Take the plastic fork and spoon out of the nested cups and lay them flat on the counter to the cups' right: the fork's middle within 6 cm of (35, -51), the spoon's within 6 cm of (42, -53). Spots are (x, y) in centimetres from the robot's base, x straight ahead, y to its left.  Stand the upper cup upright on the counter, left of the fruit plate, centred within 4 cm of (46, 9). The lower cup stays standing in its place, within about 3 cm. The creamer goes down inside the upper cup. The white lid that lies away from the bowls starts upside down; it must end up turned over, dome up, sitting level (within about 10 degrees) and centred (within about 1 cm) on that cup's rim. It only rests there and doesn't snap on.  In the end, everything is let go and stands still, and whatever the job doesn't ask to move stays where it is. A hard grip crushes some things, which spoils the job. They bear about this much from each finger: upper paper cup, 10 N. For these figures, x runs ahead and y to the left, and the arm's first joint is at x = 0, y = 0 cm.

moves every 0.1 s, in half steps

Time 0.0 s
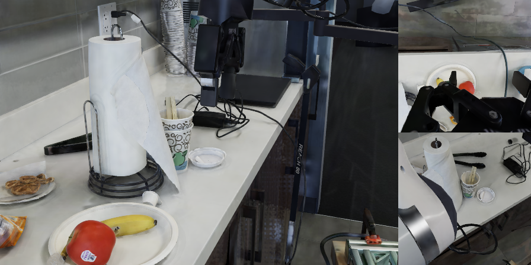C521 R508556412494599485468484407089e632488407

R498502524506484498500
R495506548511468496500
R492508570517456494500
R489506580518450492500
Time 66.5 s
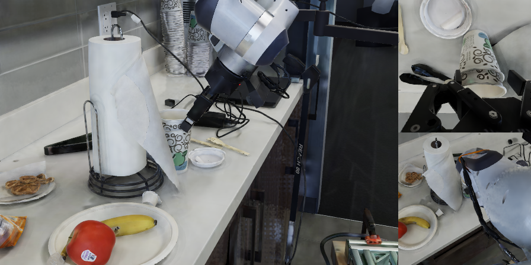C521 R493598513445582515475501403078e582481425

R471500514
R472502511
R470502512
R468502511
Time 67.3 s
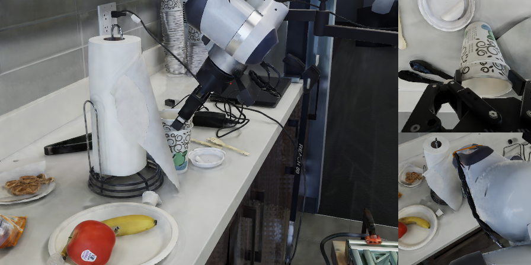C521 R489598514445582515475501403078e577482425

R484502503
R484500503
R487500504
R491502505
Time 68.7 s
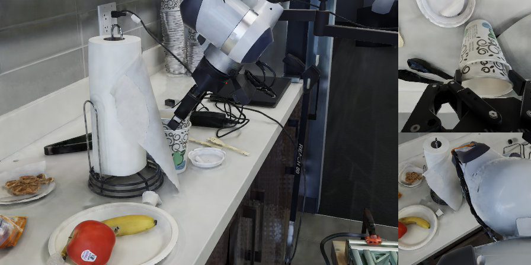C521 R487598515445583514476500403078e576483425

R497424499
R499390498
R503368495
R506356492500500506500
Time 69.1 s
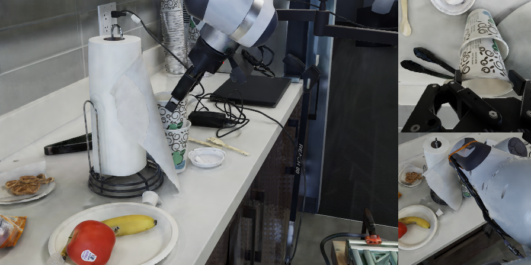C521 R486586517447584515476501403078e583481425

R506354487498500507500
R508394485498500507500
R508436485
R508474487
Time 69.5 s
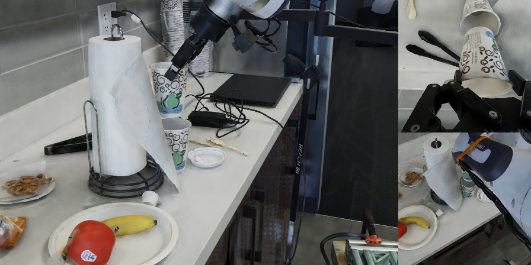C521 R486570516444581514475500403078e595480424

R506494487
R505502490
R505500490
R504498492
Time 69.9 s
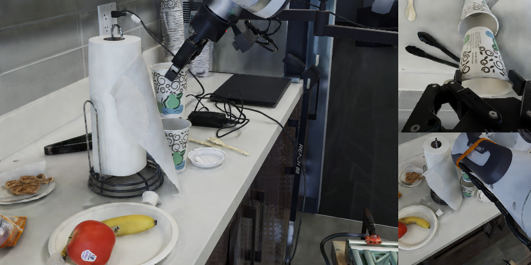C521 R486571515445582514475500403078e595480423

R504494494
R503494497
R502496499
hold
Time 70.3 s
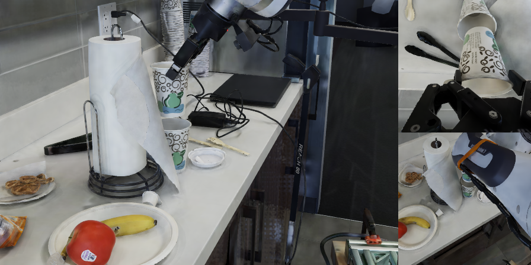C521 R487570515444582514475500403078e597480423

hold
hold
hold
hold
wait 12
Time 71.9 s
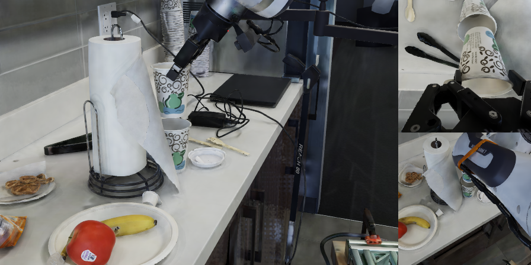C521 R487570515444582514475500403078e597480423

R496498501
R496498501
R496498501
R519496481500504500500
R542498461500506500500
R563496441500510500500
R562494439499510503500
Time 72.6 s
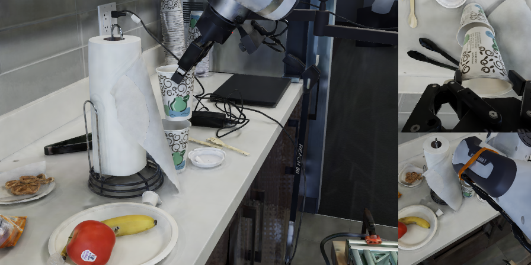C521 R491571512447583515473501404078e601480421

R564490426500512506500
R565488417500514506500
R570492407499516504500
R556494397499520504500
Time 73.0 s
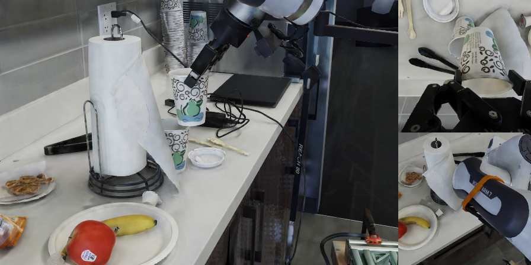C521 R498571503447583518468500405078e611481414

R543496391499522504500
R530500387501522504500
R519504388501522504500
R514508392503524503500
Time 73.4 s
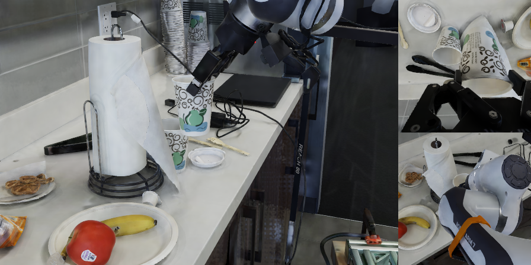C521 R499571487448583522460499408078e619483403

R512508397503524503500
R514508423503520501500
R516508427503520501500
R515506425503522501500
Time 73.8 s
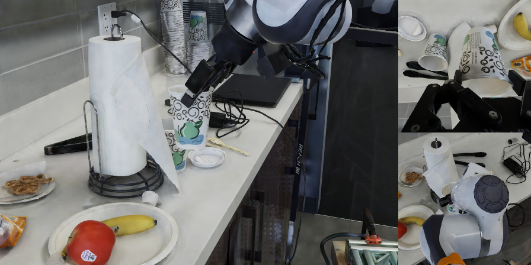C521 R498572473450583525454498411078e621485394

R510508416504526501500
R513506432504522501500
R516508434504522501500
R518510433504524501500
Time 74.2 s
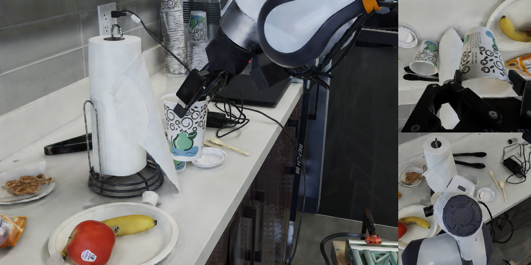C521 R496573461451582529447499415078e623488385

R514512422503526501500
R517510437502522499500
R515512438502522499500
R514514436502524499500
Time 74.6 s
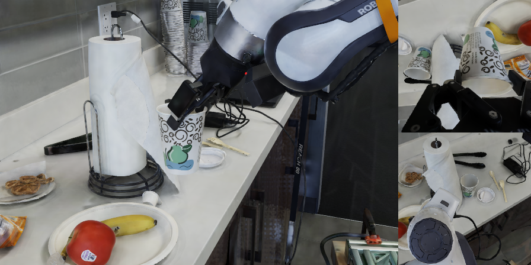C521 R494574449453582533441499419078e626492378

R509516427500526500500
R511514446500522500500
R507516445502522499500
R501520441500522500500
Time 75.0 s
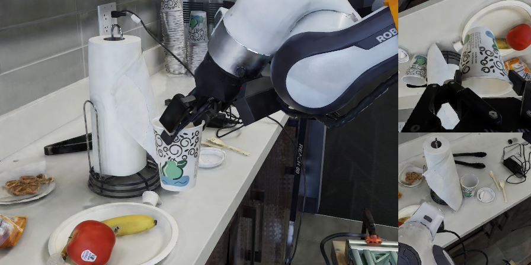C521 R493576439456582536436500423078e628496373

R493524429500524500500
R495518447500520500500
R489520447500520500500
R484522446500520500500
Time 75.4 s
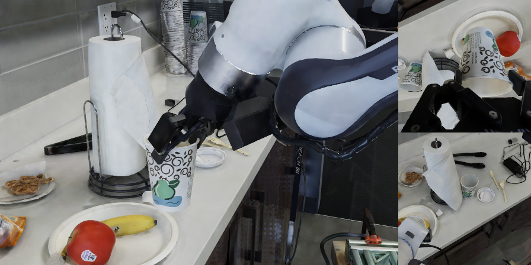C521 R491580426458582540431499427078e627498369

R479528437499522498500
R483526451499520498500
R478530448499518498500
R475536443497520499500
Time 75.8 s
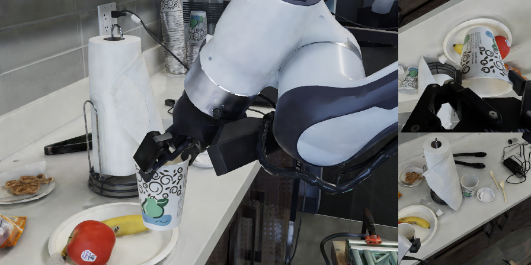C521 R488582417459581543428500431078e625500365

R470540434497520497500
R476536447497518497500
R474540448497518497500
R473546446495518497500
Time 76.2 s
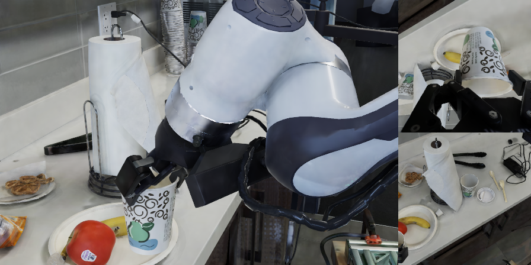C521 R484586407461581545424500435078e621500361

R472552442497518497500
R479544456497516497500
R487548475497514497500
R495550491497512497500
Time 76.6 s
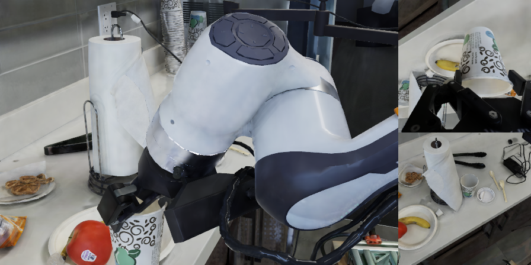C521 R480592399464581546422500438078e615501358

R500554500497510497500
R499552503496510499500
R497546503496508501500
R497540503496508501500
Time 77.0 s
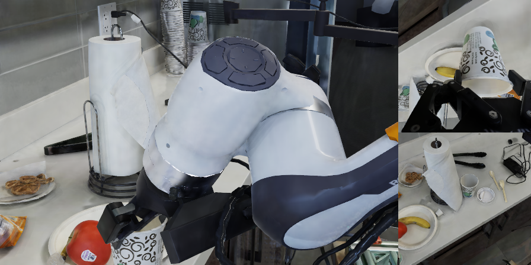C521 R480598398465582546421501439078e611501356

R497536505496508501500
R497532505496508501500
R497532505497506503500
R497532505499506503500
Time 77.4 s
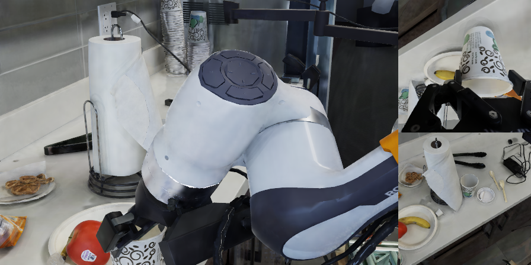C521 R479601398466582546421501439078e609501356

R500528506498506501500
R501522508498506501500
R501516508496506501500
R501514508496506501500
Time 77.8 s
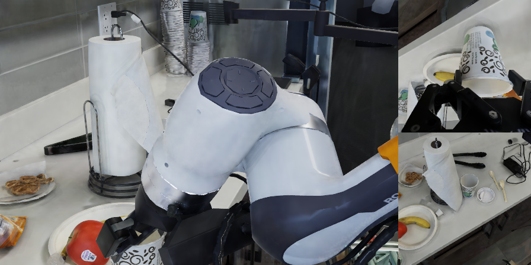C521 R479602397466582547421501439078e608502355

R501514508496506501500
R501514508496508501500
R501512508499506503500
R502508506
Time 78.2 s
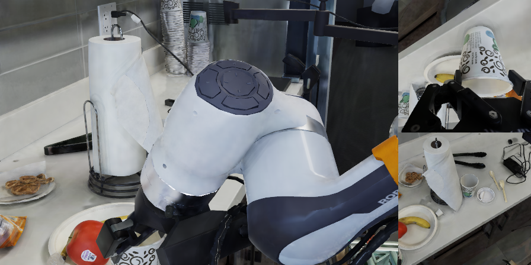C521 R479603398466582546419500441078e607501355

R501504502
hold
hold
hold
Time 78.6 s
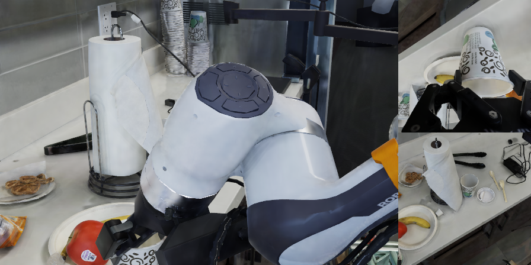C521 R479604398466582546419500441078e607502355

hold
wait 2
R501498502500500500511
R501498502500500500511
R501498502500500500508
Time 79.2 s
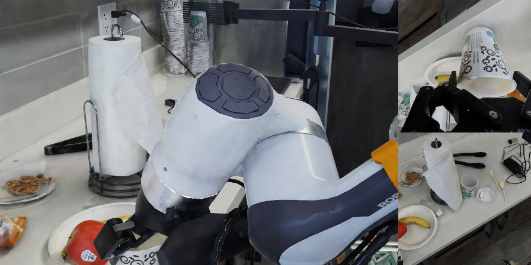C521 R480604398467582546419500442089e607502355

hold
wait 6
R506450492
R511404484
R514380504499502498500
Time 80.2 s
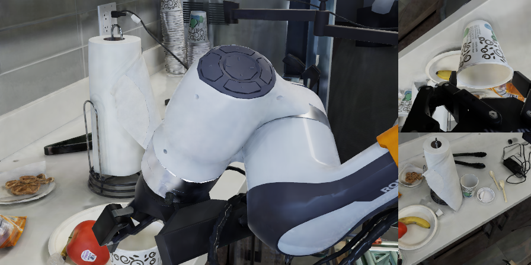C521 R479600399466582546418498442089e609502356

R512374523499504496500
R509406546501506496500
R508438554500508494500
R506466551502506493500
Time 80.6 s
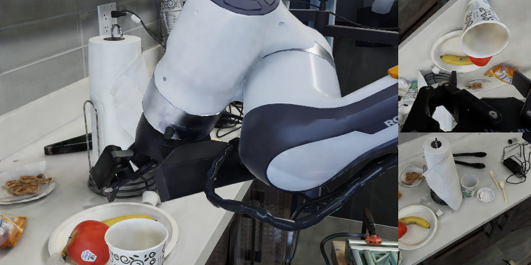C521 R480583404466582545416495445089e617502358

R505478540501506491500
R504484537503504491500
R504486532503504491500
R503486528504502492500
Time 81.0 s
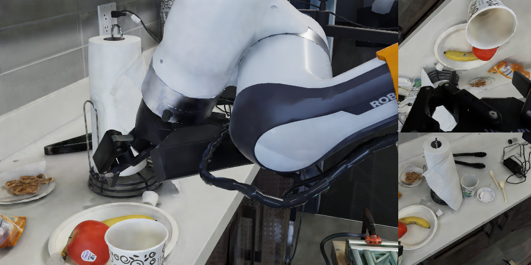C521 R480581408467583545415495447089e616501358

R502488525504502492500
R504488524504502492500
R504488524503502491500
R503490522503502491500
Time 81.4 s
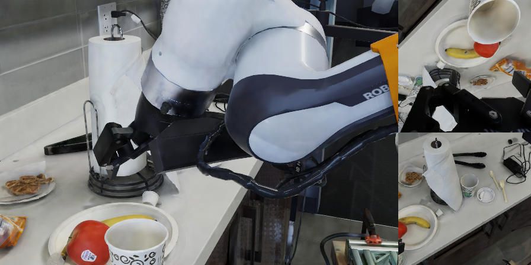C521 R479579410467583545415494448089e616501358

R504492518503502491500
R504496513503500491500
R505498509503500491500
R505498509503500491500
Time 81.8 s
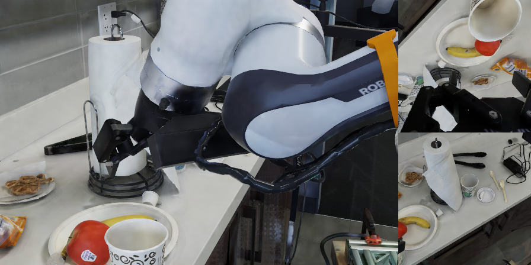C521 R479578411468583545414495449089e615501358

R505498509504500492500
R503498508502500493500
R499500504
hold
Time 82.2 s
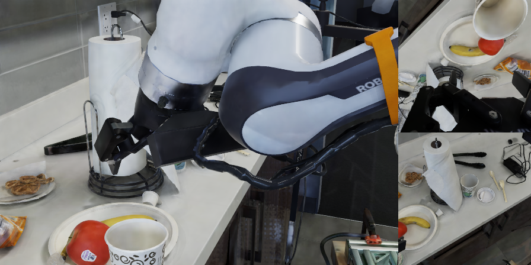C521 R480578412470583547414498449089e614501358

hold
R499504496
R499504498
hold
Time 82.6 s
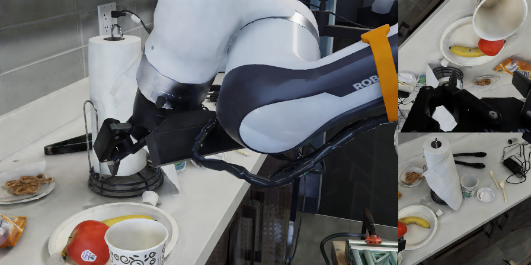C521 R480578412471584546414498449089e614500358

hold
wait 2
R499496498e503498503
R494486496495502504500e506488517
R489472491486506509500e504472539
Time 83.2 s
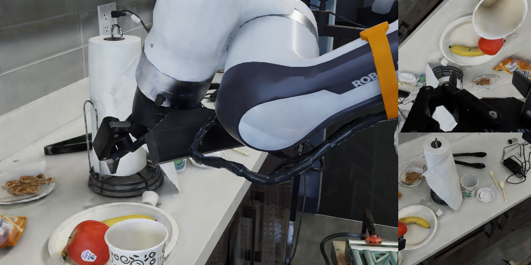C521 R480578413471584546414498449089e614500359

R484460489477510512500e505452566
R480456490467516513500e500434595
R476462498460522511500e488422620
R473474513454530509500e471418640
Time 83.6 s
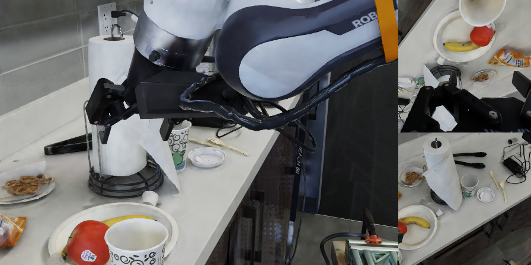C521 R477568415467587538411485456089e614492371

R468494532453536505500e452420653
R465520552454542501500e431426660
R465548571458546495500e414438658
R467574585465550489500e397452651
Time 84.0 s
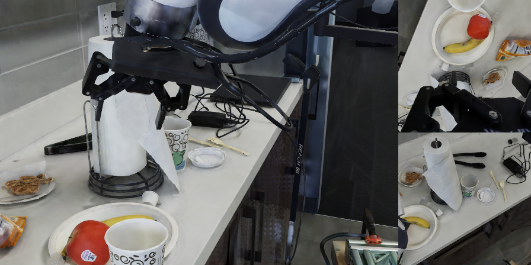C521 R473568427472592526405477479089e607482391

R475596595472552484500e385468636
R481612601479552482500e379482618
R491618604489552479500e381496597
R500616601497548480500e384504577
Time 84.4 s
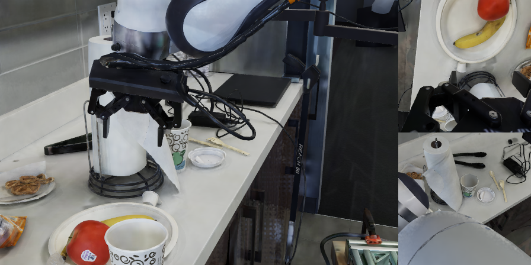C521 R473584447487597522401486505089e591479409

R506604593504544480500e396510556
R507586578507538483500e412514538
R506562557508530487500e432512523
R502538531508520493500e456510513
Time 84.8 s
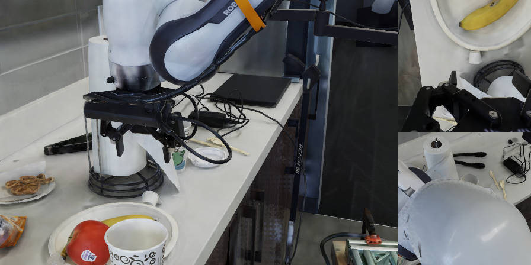C521 R476598462501596526403495522089e578481416

R496516508506512498500e478506503
R494502489503508501500
R494494481
R496494480
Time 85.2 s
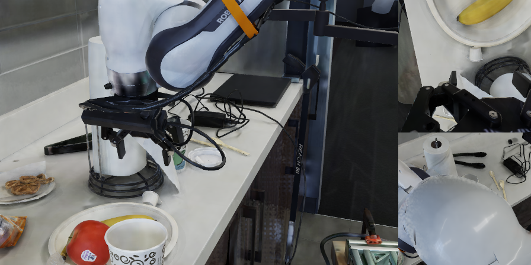C521 R476600464503596528403496525089e575481417

R497494480
R497496480
R498496482
R500496487
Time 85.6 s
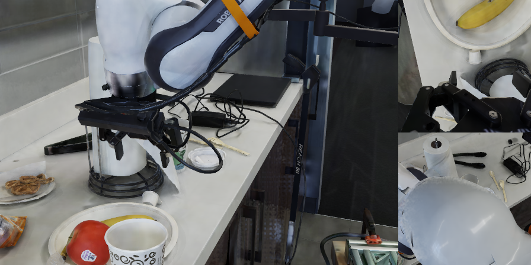C521 R475600462503596528404495526089e575481416

R503496495
R504496501
R504496501
R504496501
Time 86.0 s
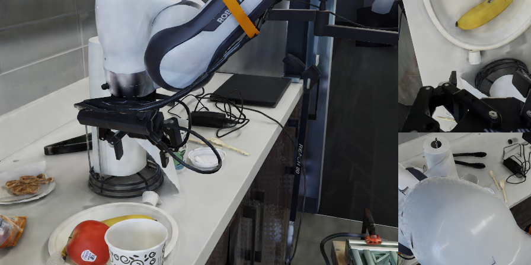C521 R475600462503596528404495527089e576481416

R504498499
R503500497
R503502497
R503502497
R503502497
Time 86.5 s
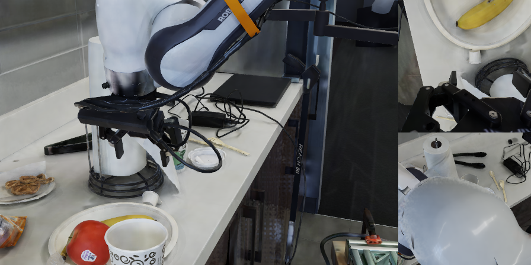C521 R475599462503596528404495527089e576481416

hold
hold
hold
hold
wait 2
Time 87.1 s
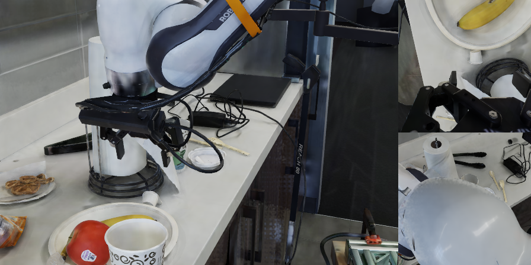C521 R476599461503596528404495527089e576481416

R499530511496494499462
R501558521494490500462
R499562523492490503465
R498576530492490503475
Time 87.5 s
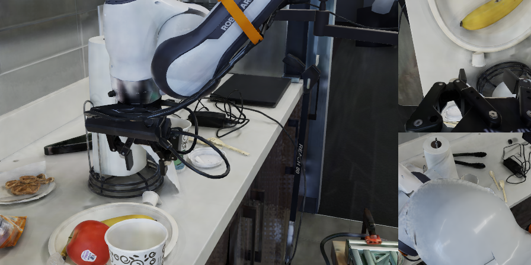C521 R477604463502596527403495523061e575482417

R494578532492492503485
R491578528492492503494
R491560522492496503500
R489552518494498502500
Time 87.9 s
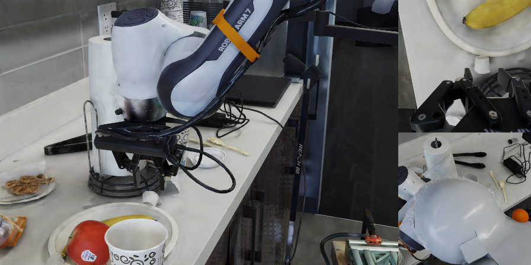C521 R478613466501597525402495520050e570483419

R488546515
R488542515
R488540515
R489538516
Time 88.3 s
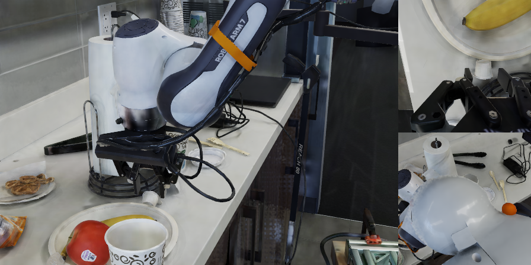C521 R477618467501597524402496520050e567484419

R489534516
R491534516
R489532516
R488530515
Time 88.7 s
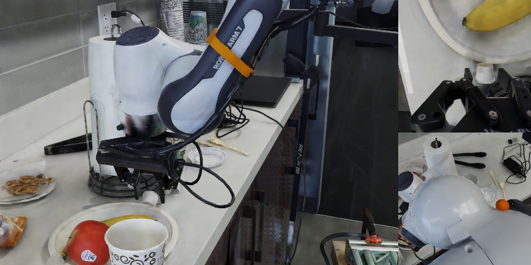C521 R477621467501597524402496520050e564485420

R490524514
R490518514
R490514514
R489512512
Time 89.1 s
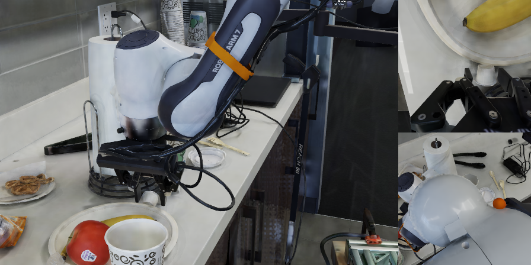C521 R477622467500597524402496520050e563486420

R489512512
R489512512
R490508508
R491504505
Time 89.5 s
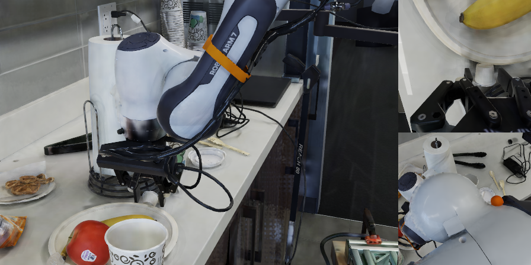C521 R477624469500597523402495520050e562486421

R494502502
hold
hold
hold
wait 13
